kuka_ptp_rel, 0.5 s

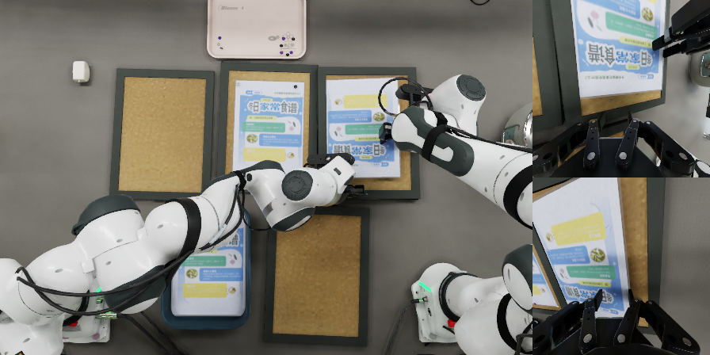R joints 33 12 -18 -140 29 143 -2, 423 -371 66, -16 20 -97, -12 -98 -18, 56. L joints -58 52 -14 -88 -8 167 -56, 278 -247 54, 1 -50 -86, -1 -86 50, 50. Camera 209 -1 1267, 9 0 -100, 0 -100 0

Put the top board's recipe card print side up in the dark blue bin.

R: PTP_REL {A1 -3.59, A2 1.37, A3 0.37, A4 4.09, A5 3.20, A6 -9.60, A7 -12.12}
R: GRIP(55.2)
L: GRIP(50.4)
